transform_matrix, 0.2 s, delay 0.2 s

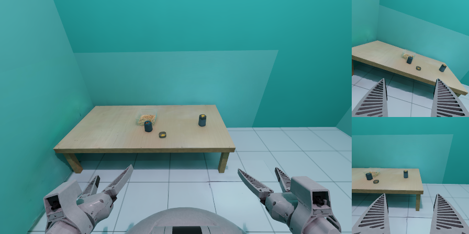R 343 -254 253, 94 1 -33, 2 -100 1, 119. L 342 248 252, 94 -3 -33, 8 -95 31, 119. Base. Camera 35 27 684, 84 1 -54, 0 -100 -1
right matrix: 0.329 0.015 0.944 0.343 0.016 -1.000 0.011 -0.254 0.944 0.011 -0.329 0.253; gripper: 0.119
left matrix: 0.320 0.083 0.944 0.342 0.321 -0.947 -0.025 0.248 0.891 0.311 -0.330 0.252; gripper: 0.119
base: 0.000 0.000 0.000

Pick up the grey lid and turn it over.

right matrix: 0.330 0.015 0.944 0.343 0.015 -1.000 0.011 -0.254 0.944 0.011 -0.330 0.253
left matrix: 0.320 0.083 0.944 0.342 0.321 -0.947 -0.025 0.248 0.892 0.311 -0.329 0.253
base: 0.017 0.010 -0.022
